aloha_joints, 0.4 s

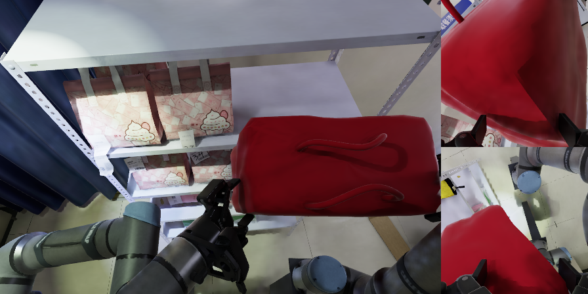R joints -110 -75 -34 -166 115 85, 84 -385 1646, 7 42 -90, -96 27 6, 88. L joints -176 -60 -98 -51 135 31, 87 -29 1627, 75 -56 -34, -59 -33 -74, 88. Camera -114 -5 2126, 55 5 -83, 3 -100 -4
[-3.067, -1.046, -1.713, -0.888, 2.357, 0.534, 1.00, -1.919, -1.307, -0.601, -2.892, 2.004, 1.483, 1.00]

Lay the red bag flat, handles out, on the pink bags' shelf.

[-3.076, -1.050, -1.713, -0.870, 2.367, 0.544, 1.00, -1.919, -1.310, -0.574, -2.905, 2.015, 1.482, 1.00]
